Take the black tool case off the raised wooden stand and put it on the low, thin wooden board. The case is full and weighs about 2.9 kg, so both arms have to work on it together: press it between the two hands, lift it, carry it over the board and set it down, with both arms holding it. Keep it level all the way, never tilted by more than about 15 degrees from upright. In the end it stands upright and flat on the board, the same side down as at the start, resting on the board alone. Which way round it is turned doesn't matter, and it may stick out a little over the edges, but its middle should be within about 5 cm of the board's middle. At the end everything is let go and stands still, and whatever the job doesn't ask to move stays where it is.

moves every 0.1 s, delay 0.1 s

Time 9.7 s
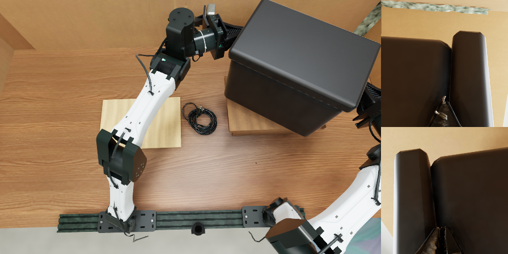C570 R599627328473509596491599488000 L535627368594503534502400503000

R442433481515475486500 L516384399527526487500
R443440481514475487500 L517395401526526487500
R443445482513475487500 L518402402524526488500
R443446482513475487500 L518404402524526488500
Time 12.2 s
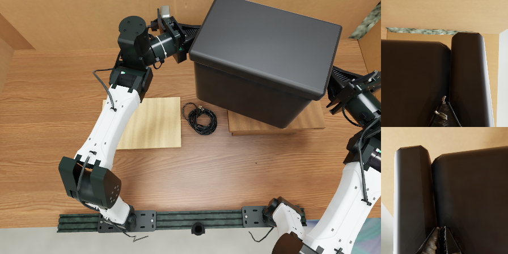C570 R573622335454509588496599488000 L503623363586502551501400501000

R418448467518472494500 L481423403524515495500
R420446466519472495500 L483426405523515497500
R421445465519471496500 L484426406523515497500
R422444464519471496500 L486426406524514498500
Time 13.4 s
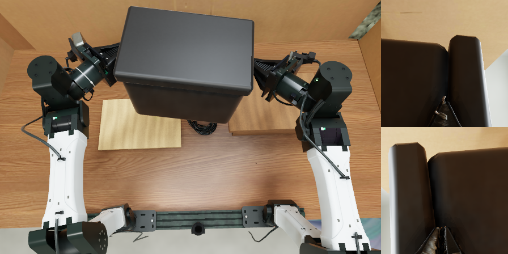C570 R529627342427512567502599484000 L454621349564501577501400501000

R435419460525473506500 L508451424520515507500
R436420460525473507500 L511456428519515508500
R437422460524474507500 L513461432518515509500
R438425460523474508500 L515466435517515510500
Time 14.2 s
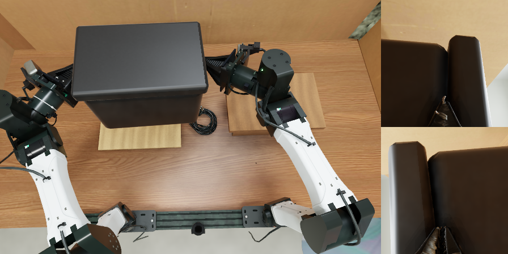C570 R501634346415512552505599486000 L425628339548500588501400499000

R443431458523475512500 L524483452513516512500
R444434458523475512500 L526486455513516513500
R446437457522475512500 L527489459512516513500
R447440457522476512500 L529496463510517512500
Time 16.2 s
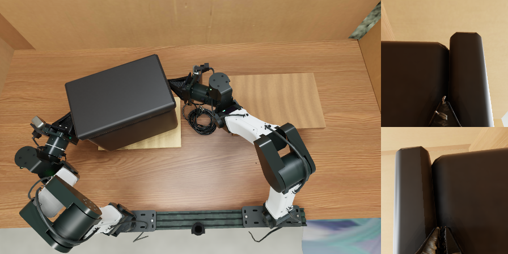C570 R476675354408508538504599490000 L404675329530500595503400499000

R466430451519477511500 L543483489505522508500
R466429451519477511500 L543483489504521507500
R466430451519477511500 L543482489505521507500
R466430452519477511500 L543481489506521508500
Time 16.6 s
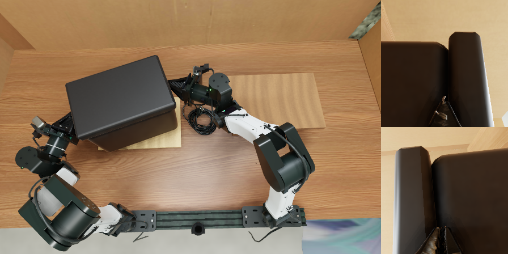C570 R476676354408508538504599490000 L404675329530499595504400498000

R466429451519477511500 L543482489505521508500
R466430451519477511500 L543483489505521507500
R466430451519477511500 L543483489505521507500
R466430452519477511500 L543482489505521507500
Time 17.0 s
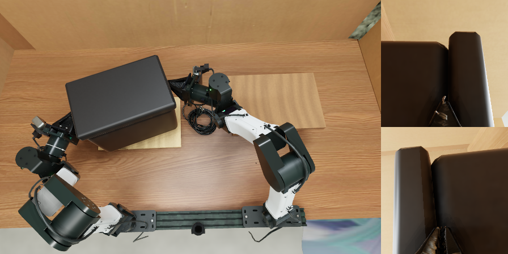C570 R476676354408508538504599490000 L404675329530499595504400498000

R466430451519477511500 L543483489504521507500
R466438452517477510500 L543486489503521506500
R465447454514477509500 L543489489503521505500
R467460458511479507500 L541492489502520503500
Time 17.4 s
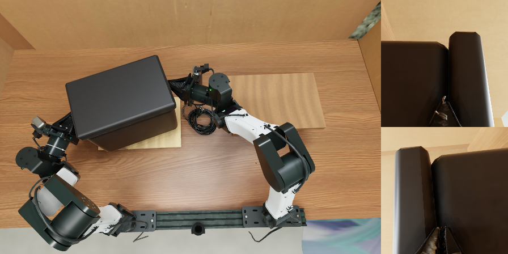C570 R476676354408508538504599490000 L404675329530499595503400498000

R468473462507481505500 L539496489500519501500
R474484471503485503500 L533499490499515499500
R480497480500489501500 L526501491498511497500
R487503488498494499500 L518501492497507496500
R494508497496498498500 L511501493497503496500
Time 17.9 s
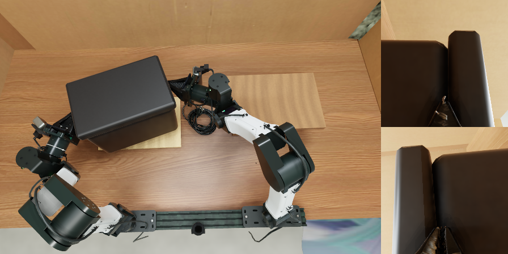C570 R476676354408509538505599489000 L404676329530500595502400499000

R502508505497502498500 L503500493498499497500
R509507512497505498500 L494500493499496498500
R516506513498505499500 L488499490499497498500
R522504513498504499500 L483497487499498498500
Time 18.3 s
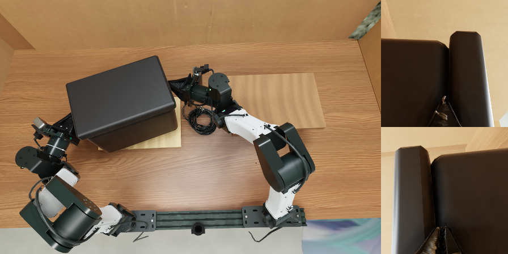C570 R476677354408510538506599487000 L403676328529501596500400501000

R528496507499502499524 L482490481500499499524
R531487501499502500524 L484484476500500499524
R530476494502500500540 L488480473500501499540
R528469491503499501527 L492474472501502500527
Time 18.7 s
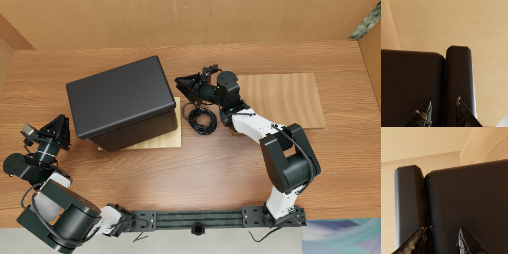C570 R484678356410513541507598483030 L396674323526501597498400502029

R525472492503499501538 L495474474501503501539
R523478493503499500526 L497478476500503500526
R517485493502499500534 L501482481500503500534
R512487494502500500523 L504484485501502502523
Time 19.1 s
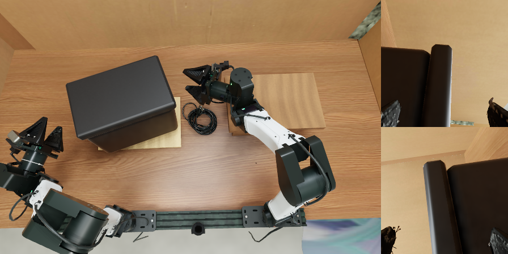C570 R493669353409512540506599484086 L392667315527501596496400502085

R507491496502500500511 L505489490501502502511
R505494499 L504493493
R505496501 L503495495
R505497502 L502495496
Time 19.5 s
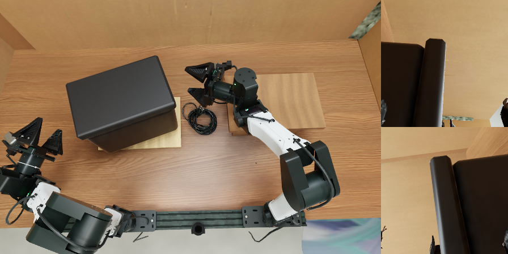C570 R493667352409511540505599485096 L393665314528501596497400501096

R505497502 L501495496
R505497502 L501496497
R504497501 L501497498
R502497500
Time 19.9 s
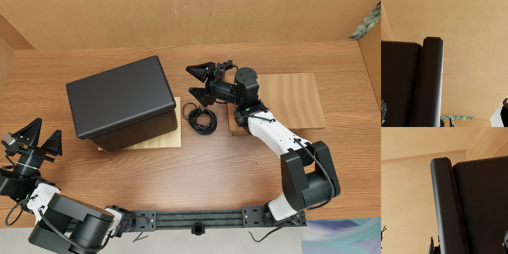C570 R494667352409511540506599485096 L393664313528500596498400501096

hold
hold
hold
hold
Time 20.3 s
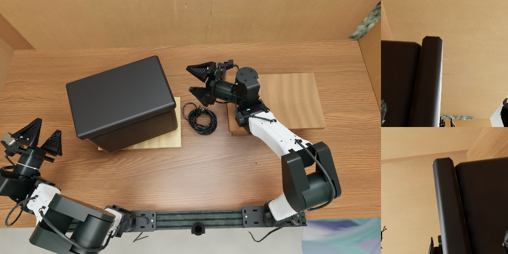C570 R494667352409511541506599486096 L393664313528500596499400501096

hold
hold
hold
hold
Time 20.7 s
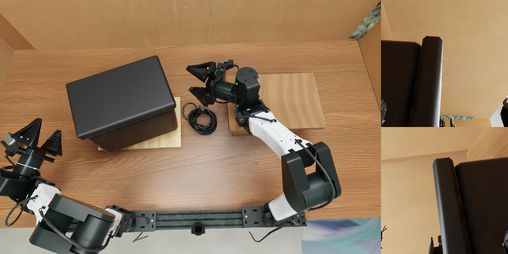C570 R494667352409511541506599486096 L393664313528500596498400501096

hold
hold
hold
hold
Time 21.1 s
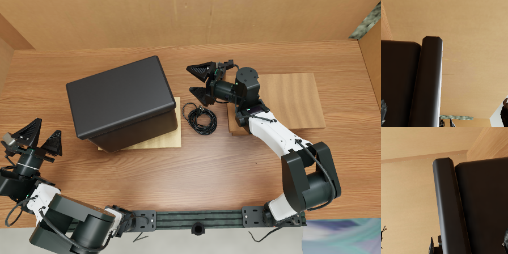C570 R494667352409511541506599486096 L393664313528500596498400501096

hold
hold
hold
hold
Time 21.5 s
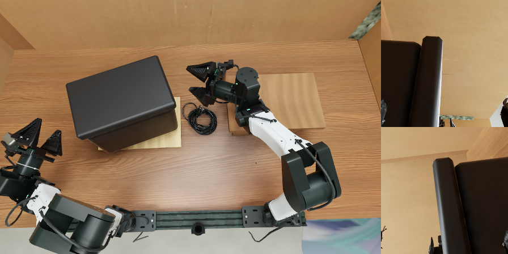C570 R494667352409511541506599486096 L393664313528500596498400501096

done
